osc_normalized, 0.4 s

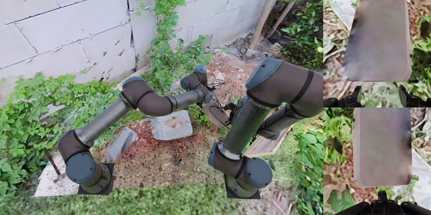R 387 -410 33, 8 6 -99, 59 -81 0, 0. L 564 -268 -2, -27 -22 -94, -67 74 2, 65. Camera -194 9 1123, 54 3 -84, 3 -100 -2

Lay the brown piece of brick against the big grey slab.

[0.018, 0.017, -0.007, 0.000, 0.000, 0.000, 1.00, -0.023, -0.023, -0.002, 0.000, 0.000, 0.000, -0.48]
